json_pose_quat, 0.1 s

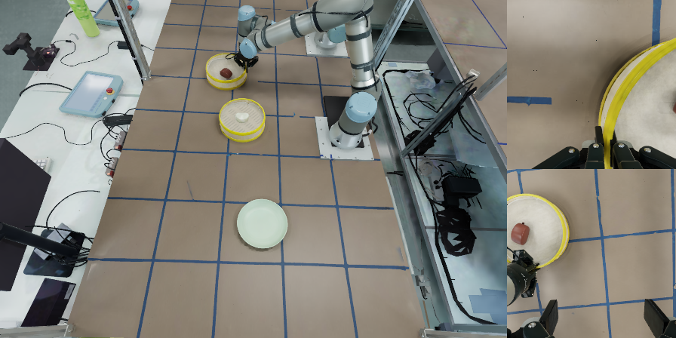R 496 -223 339, 0 0 -100, -9 -100 0, 89. L 486 -32 50, 0 0 -100, 100 0 0, 8. Camera 469 1130 1012, -3 -49 -87, -100 -2 5
{"right": {"position": [0.496, -0.223, 0.339], "rotation": [0.000, 0.999, -0.047, 0.002], "gripper": 0.089}, "left": {"position": [0.486, -0.032, 0.050], "rotation": [0.001, -0.707, -0.707, 0.000], "gripper": 0.008}}

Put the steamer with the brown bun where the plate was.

{"left": {"position": [0.487, -0.029, 0.107], "rotation": [0.001, -0.705, -0.709, 0.000], "gripper": 0.000}}
